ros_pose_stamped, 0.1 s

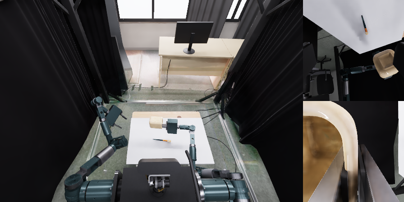R 505 -51 267, 14 98 -11, -17 -9 -98, 5. L 499 263 332, -18 -66 -73, 88 -44 18, 80. Camera -77 34 1317, 64 -1 -77, -1 -100 1
right_pose: {position: {x: 0.5048, y: -0.0507, z: 0.2672}, orientation: {x: -0.737, y: 0.112, z: 0.006, w: 0.666}}
right_gripper: {position: 0.0055}
left_pose: {position: {x: 0.4988, y: 0.2630, z: 0.3319}, orientation: {x: 0.808, y: 0.463, z: -0.257, w: 0.259}}
left_gripper: {position: 0.0800}

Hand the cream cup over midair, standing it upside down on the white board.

right_pose: {position: {x: 0.5056, y: -0.0199, z: 0.2896}, orientation: {x: -0.637, y: 0.062, z: 0.008, w: 0.768}}
right_gripper: {position: 0.0000}
left_pose: {position: {x: 0.5097, y: 0.2264, z: 0.3578}, orientation: {x: 0.726, y: 0.535, z: -0.305, w: 0.306}}
